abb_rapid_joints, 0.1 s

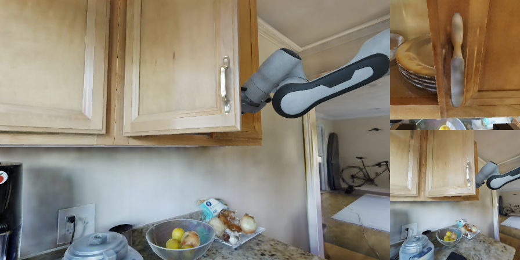R joints 4 -16 9 -120 -30 159 83, 591 149 595, 85 -2 -52, -2 -100 0, 57. Camera 103 720 463, 78 -62 9, -63 -78 0
MoveAbsJ [3.6,-15.6,9.5,-119.7,-30.4,159.0,83.4], vmax, fine, tool0;
g_MoveTo 56.8;

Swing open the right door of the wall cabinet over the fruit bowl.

MoveAbsJ [3.2,-11.1,9.0,-115.4,-31.4,161.0,82.4], vmax, fine, tool0;
